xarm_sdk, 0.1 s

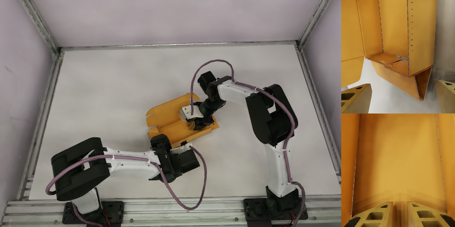R 316 -39 15, -24 56 -79, 92 40 0, 12. L 215 71 47, 73 12 -67, -63 -27 -73, 64. Camera -141 21 943, 49 2 -87, -1 -100 -3
right.set_servo_cartesian([315.8, -39.1, 14.9, 180.0, -37.6, 113.3])
right.set_gripper_position(113)
left.set_servo_cartesian([215.4, 70.9, 46.8, -132.4, -6.9, -74.5])
left.set_gripper_position(581)

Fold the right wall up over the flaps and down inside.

right.set_servo_cartesian([316.7, -44.6, 8.1, 180.4, -35.6, 113.1])
right.set_gripper_position(105)
left.set_servo_cartesian([227.5, 78.6, 46.5, -132.5, -7.0, -74.5])
left.set_gripper_position(588)
